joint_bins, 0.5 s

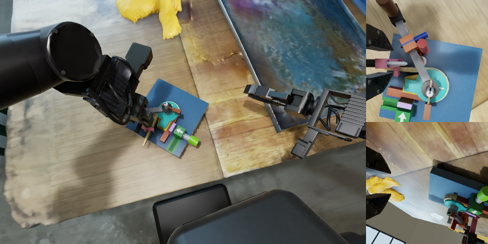R joints 126 -69 -107 -143 36 -5 2, 386 -227 170, 68 56 -47, 7 60 80, 33. L joints 40 155 42 -104 161 54 29, 388 114 141, 4 -3 -100, -55 -83 0, 37. Camera 170 38 709, 31 -8 -95, -25 -97 0

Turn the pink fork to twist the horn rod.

128 128 128 128 128 128 128 84 132 128 127 126 125 122 129 92
